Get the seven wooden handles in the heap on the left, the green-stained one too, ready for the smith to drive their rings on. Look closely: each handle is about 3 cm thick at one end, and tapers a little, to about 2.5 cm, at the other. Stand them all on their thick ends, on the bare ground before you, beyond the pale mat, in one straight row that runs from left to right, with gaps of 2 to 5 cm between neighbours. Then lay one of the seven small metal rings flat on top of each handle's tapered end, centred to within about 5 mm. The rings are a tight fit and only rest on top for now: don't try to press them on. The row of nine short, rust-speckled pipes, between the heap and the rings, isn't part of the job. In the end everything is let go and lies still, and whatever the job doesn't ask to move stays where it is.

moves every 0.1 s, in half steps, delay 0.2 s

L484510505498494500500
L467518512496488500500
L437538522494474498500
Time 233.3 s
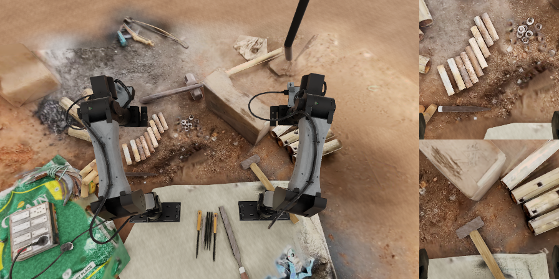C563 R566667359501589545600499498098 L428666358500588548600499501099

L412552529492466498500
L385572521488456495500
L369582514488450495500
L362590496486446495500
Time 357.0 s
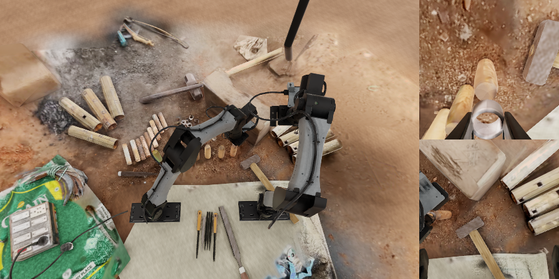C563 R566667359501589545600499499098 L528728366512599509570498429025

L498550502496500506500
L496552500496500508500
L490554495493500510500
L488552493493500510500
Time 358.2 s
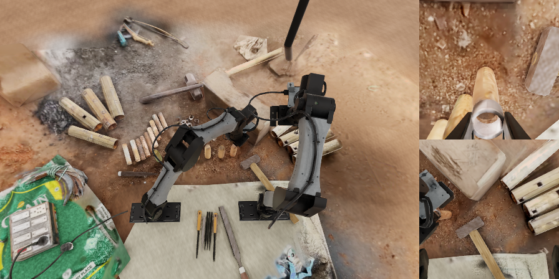C563 R566667359501589545600499499098 L529734367511599508570498429025

hold
hold
hold
L500498502500500500524
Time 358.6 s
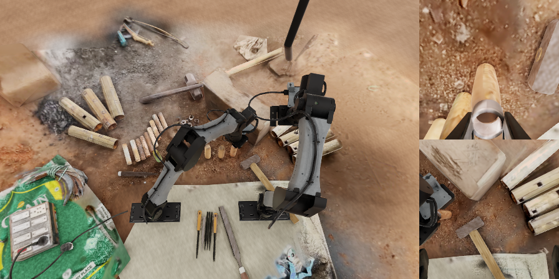C563 R566667359501589545600499499098 L528735367510599507570498429025

L500498502500500500524
L500498502500500500514
hold
hold
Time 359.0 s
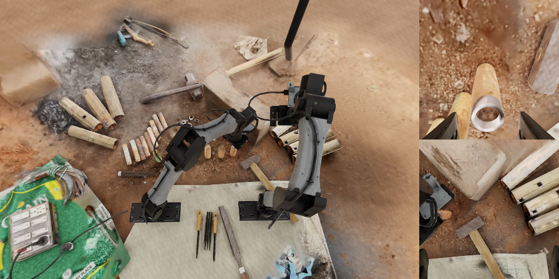C563 R566667359501589545600499499098 L528735367510599507570498429048

hold
L508478506
L515460513
L512446531504496496500
L501442544506490494500
L476464565508476496500
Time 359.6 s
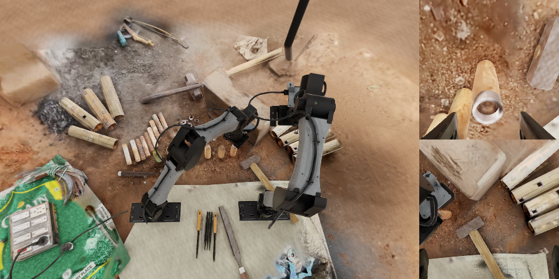C563 R566667359501589545600499499098 L529731367509599506570498429048

L450488591510462497500
L421514615510448499495
L406526629512440499494
L398534632516436497500
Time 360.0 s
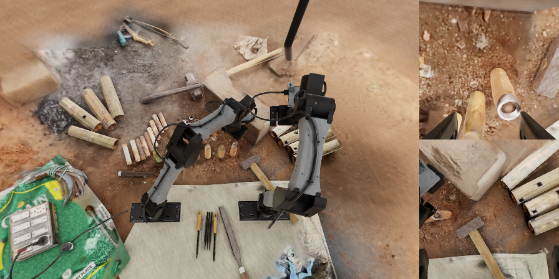C563 R566667359501589545600499499098 L523728378509599510580499439046

L390536628516434497500
L379544615512434499500
L372558602508436502500
L368568590508438502500
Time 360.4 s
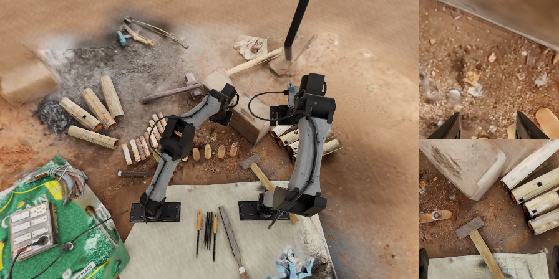C563 R566667359501589545600499499098 L506733400508597522595500469043

L371570584510442503500
L388570561508452502500
L403574542504464502500
L435568520500478502500
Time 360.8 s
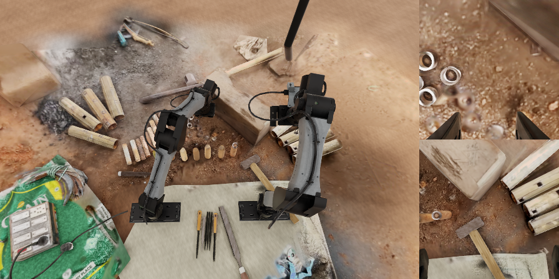C563 R566667359501589545600499499098 L486743416501596529600500498043

L457558507498488502500
L476536501498492502500
L486520499
L488510501
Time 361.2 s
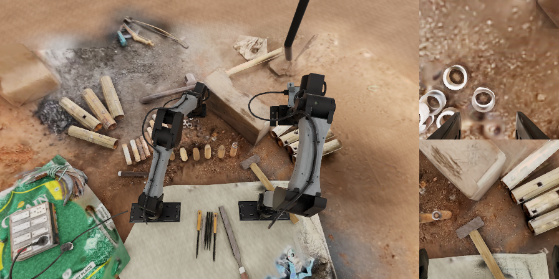C563 R566667359501589545600499499098 L479752418498596529600500506043

L488508501
L488508501
L488510501
L488508501
L490508499
L494504500
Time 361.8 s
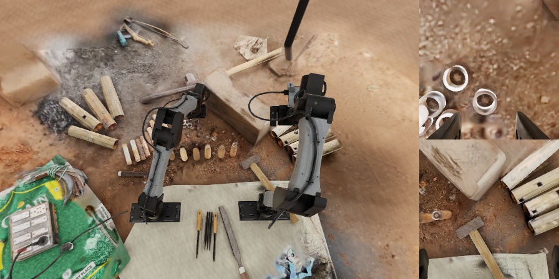C563 R566667359501589545600499499098 L478753418498596529600500507043

hold
hold
hold
L504518496
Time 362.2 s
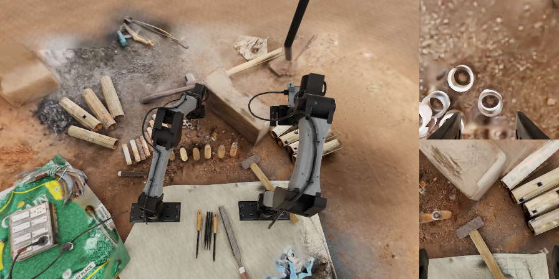C563 R566667359501589545600499499098 L477754418497596528600501508043

L508534492500502500500
L507546490
L509546490
L508532494
L508520496
